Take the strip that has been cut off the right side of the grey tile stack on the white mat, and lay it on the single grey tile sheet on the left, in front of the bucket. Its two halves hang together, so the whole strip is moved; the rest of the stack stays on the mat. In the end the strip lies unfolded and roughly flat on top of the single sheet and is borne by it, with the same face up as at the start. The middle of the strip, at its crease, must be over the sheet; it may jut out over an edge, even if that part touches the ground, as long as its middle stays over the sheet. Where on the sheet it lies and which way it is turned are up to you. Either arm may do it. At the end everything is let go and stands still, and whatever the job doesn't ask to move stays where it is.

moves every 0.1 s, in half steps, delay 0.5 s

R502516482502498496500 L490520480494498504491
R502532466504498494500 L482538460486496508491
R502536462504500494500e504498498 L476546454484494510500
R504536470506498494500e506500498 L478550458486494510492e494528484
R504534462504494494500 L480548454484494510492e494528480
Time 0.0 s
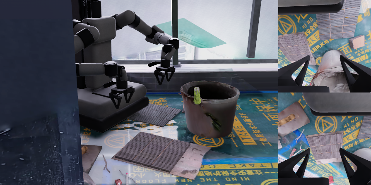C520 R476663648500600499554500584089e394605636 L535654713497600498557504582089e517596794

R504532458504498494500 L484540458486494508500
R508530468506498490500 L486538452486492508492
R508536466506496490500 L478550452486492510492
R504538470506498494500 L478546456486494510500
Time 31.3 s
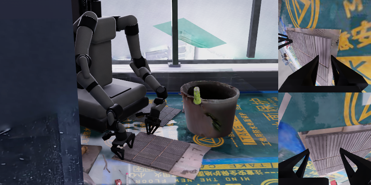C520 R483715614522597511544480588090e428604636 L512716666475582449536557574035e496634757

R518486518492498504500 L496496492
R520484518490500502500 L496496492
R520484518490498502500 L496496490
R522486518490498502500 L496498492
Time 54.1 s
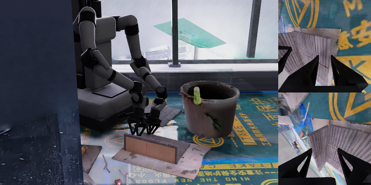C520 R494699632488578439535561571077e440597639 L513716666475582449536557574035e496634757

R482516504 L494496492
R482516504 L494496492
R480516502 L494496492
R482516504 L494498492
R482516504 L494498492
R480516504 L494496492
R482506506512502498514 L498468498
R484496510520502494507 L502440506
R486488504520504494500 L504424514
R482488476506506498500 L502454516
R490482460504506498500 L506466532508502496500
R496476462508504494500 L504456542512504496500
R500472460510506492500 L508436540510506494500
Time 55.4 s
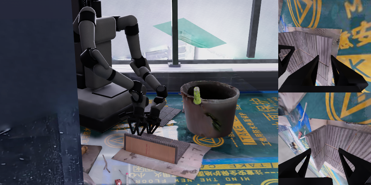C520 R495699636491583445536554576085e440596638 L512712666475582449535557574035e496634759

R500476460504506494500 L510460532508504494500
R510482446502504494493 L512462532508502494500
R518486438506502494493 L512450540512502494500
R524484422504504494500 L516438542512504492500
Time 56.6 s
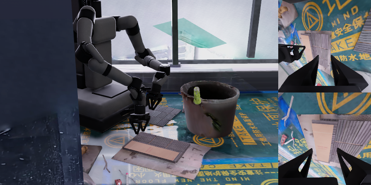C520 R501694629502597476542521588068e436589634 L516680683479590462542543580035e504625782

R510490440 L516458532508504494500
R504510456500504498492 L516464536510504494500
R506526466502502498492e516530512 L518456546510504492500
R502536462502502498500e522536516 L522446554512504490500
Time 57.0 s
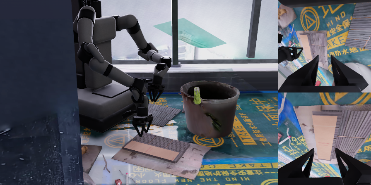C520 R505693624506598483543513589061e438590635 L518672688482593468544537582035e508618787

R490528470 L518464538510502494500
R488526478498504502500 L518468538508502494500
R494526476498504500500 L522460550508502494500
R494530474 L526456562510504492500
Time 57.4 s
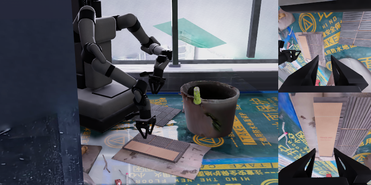C520 R509693617510599489544505590053e442591636 L520663696484595474547531583035e512609792

R490522476496502500500 L518468540508504494500
R490516478496502500495 L514472540506504496500e504438518
R492512470496504500495 L518468552506504496500e500424524
R490512470494504500500 L528464566510504494500
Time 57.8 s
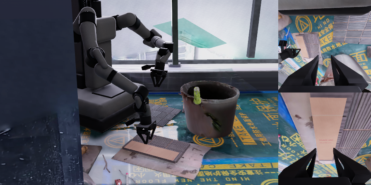C520 R510700617511599493544501590050e445597639 L524655704487597479549525584035e514599797

R490510476494502502500 L516474544506504496500
R490504476494502502480 L516478544504504498500
R492498474494504502480 L520478554506506498500
R488496470494504502491 L528476568508504496500
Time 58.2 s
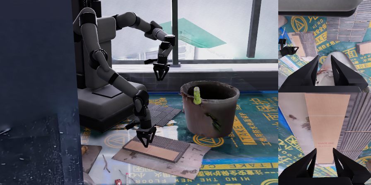C520 R510704617512599495544499590047e448600642 L529649713490598484549519585035e515587802

R488496472494504502500 L520484546
R488496472494502502483 L524488550506502496500
R490498476494502502483 L528486558506502498500
R492498482496502502492 L536484574508502496500
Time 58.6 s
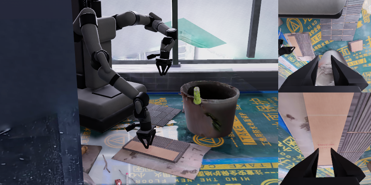C520 R510706617512599496544499590025e450601643 L534643724493599488552514584035e514573807

R496498490e508488502 L524490550506500498500
R498498492498500500494e510488502 L520490550506502498500
R504496498500500498495 L526488558
R510496506 L536484574508500498500
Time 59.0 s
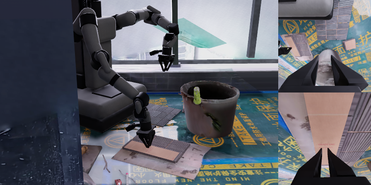C520 R509706616512599495544500590005e450601643 L539640734494599490553511584035e511563809

R504500504 L524488550506500498500
L520488546506502498500
L524486558506502498500
L534482572506500498500
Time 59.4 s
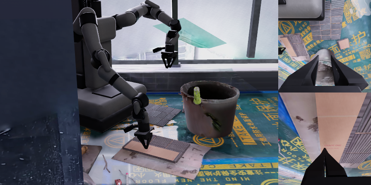C520 R508706613511599492545502589000e451600643 L545638744496600492554509584035e508555809

L522484548
R500496500 L520486548506500498500
R498492498 L522486556
R498492496 L530484564506500498500
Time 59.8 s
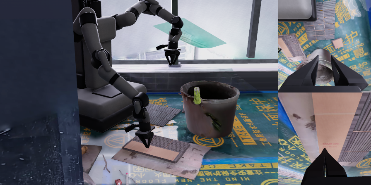C520 R509706613512599493545501589000e451600643 L550636753497600494554506584035e506550809

R494492490 L522486548
R490486488 L506492524
R492476488 L498496510
R492470488 L496496504
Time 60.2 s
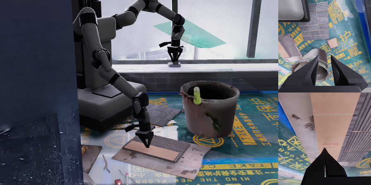C520 R509706614512599494545500589000e451599643 L555634763499600496555504584035e505546809

R492472486 L496498504
R490480490 L498498504
R490488492 L498498504
R490490494 L498498504
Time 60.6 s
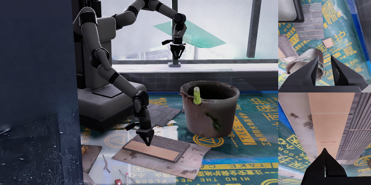C520 R510703615513599495545499590000e449598642 L560632771500600498555502584035e504544808

R492490494
R492490494
R494490494
R492490494
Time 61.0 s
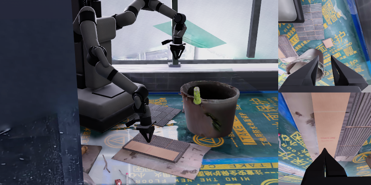C520 R510698614514599494545499589000e447595639 L559632771500600498555502584035e504544808

R492492494
R492496494
R492500494
R490500494
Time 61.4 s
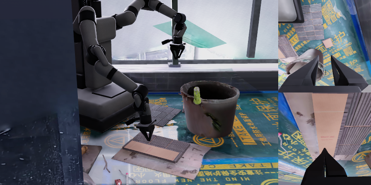C520 R510696614514599494545499589000e446593638 L559632771500600499555501584035e503544808

R492500496
R492500494
R494502496
R496500498
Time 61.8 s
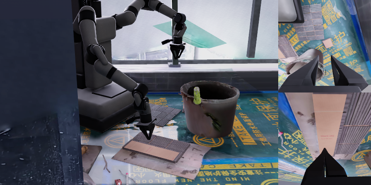C520 R510695614514599494545499589000e445592638 L559632771500600499555501584035e503544808

hold
hold
hold
hold
R506504510488500506514
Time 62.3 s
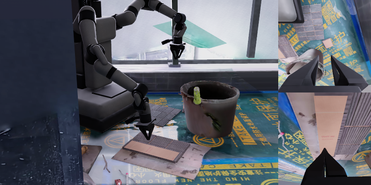C520 R509695614513599493545500589000e445592638 L559632771500600499555501584035e503544808

R512508518474500512510
R520508526470498512518
R532504534472498508511
R532504532472498508517
R526506530470498510512
R524508532472500512517
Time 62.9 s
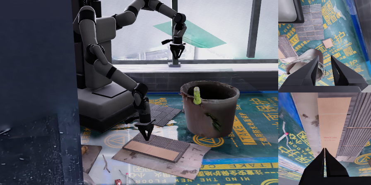C520 R508696613508599486545509589006e445592638 L559632771500600499555501584035e503544808

R524510536472500512512
R522514536472500512516
R518516536472500512511
R518520532472498512515
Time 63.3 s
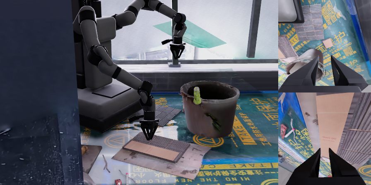C520 R511696618499593464542533584027e449594641 L559632771500600499555501584035e503544808

R516524526472498512510
R512532520476500510509
R508538516478500510500
R506534516484500508500
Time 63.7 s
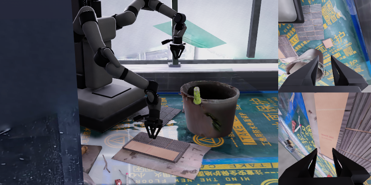C520 R515697623491583444538555575047e456598648 L559632771500600499555501584035e503544808

R506534528494498506500e516542546
R504524522
R492522510
R486522502
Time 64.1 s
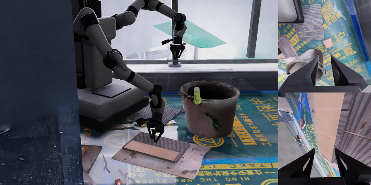C520 R517702624484567428532573561061e465604660 L559632771500600499555501584035e503544808

R486520500508502498500e486510488
R480522492506502498500e484510486
R474520488
R500500500500500500500
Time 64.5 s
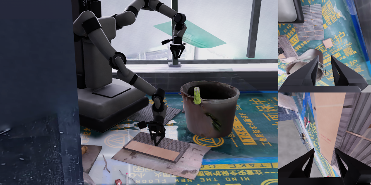C520 R518704624482560422528579554062e469609668 L559632771500600499555501584035e503544808

R500500500
R502504514
R504508518
R502504510
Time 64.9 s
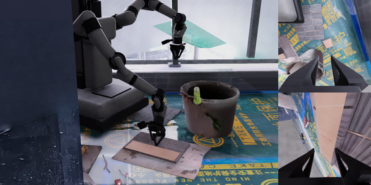C520 R518704623483561422528579555062e469609667 L559632771500600499555501584035e503544808

R500504506
R498504504
R498504504
R498504502
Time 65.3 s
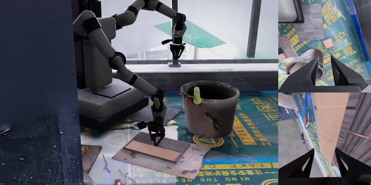C520 R518704623482560422529579554062e469608667 L559632771500600499555501584035e503544808

R500500510504498498500
R500496520508498498500
R502498514506500498500
R508500504
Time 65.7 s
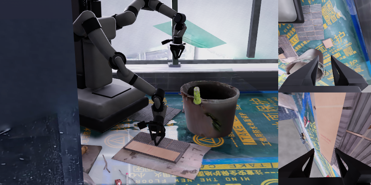C520 R518704623483560422528579554062e469608667 L559632771500600499555501584035e503544808

R504506498
R502514504
R504516516
R502518516
R500522514
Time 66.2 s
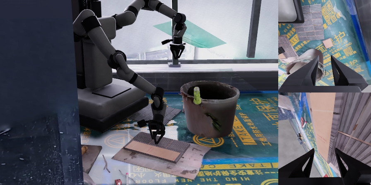C520 R518704626484563424529577557062e469607667 L559632771500600499555501584035e503544808

R496524516506500500500
R500500500500500500500
R500500500
R502494494
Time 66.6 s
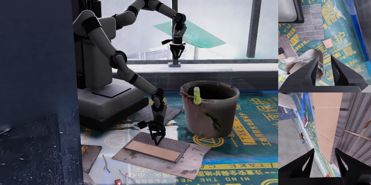C520 R519704625484561422529578555062e470607668 L559632771500600499555501584035e503544808

R502494494
R502496496
R502496498
R500496502506500498500
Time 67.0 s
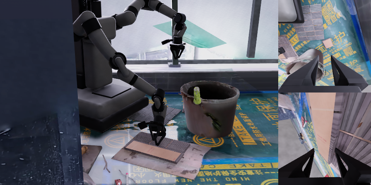C520 R519705626484562423529577556062e470609669 L559632771500600499555501584035e503544808

R498496508514500496500
R500496498514500492495
R504498490512500492495
R502504494512502492494
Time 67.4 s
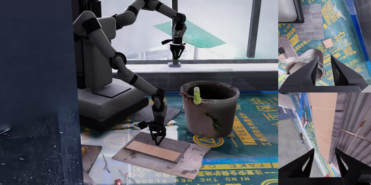C520 R519705626484561423529578556062e469609668 L559632771500600499555501584035e503544808

R502508502512500492500
R502508502508500494500
R500510498506500496500
R502510500
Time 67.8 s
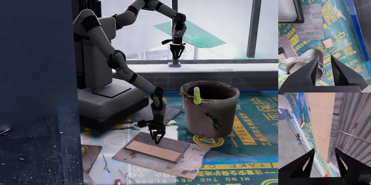C520 R519705627486567428531573562060e468606665 L559632771500600499555501584035e503544808

R500512498
R500512500
R502512510
R502512510
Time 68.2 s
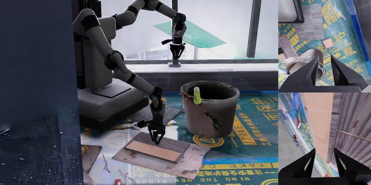C520 R519706627488572432533568566056e466606662 L559632771500600499555501584035e503544808

R504512506
R504510506
R504506510
R504504508
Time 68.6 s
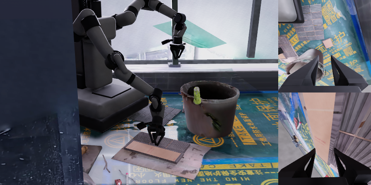C520 R518707625488572432534568566056e466606662 L559632771500600499555501584035e503544808

R504504506
R504504506
R504504508
R502502506
